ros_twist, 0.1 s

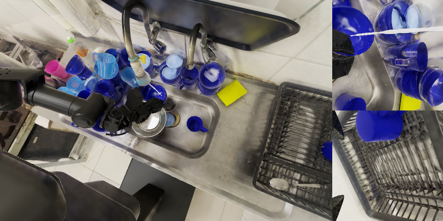R 439 -610 287, 68 16 -72, 16 93 35, 95. L 374 37 177, 65 -34 -68, -45 -89 1, 3. Camera 217 -174 866, 18 24 -95, 37 -92 -16

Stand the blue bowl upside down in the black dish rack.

right_twist: {linear: {x: 0.021, y: 0.129, z: 0.100}, angular: {x: 0.49, y: -0.23, z: 0.25}}
right_gripper: {position: 0.095}
left_twist: {linear: {x: -0.041, y: -0.101, z: 0.131}, angular: {x: -0.67, y: -0.27, z: -0.24}}
left_gripper: {position: 0.000}
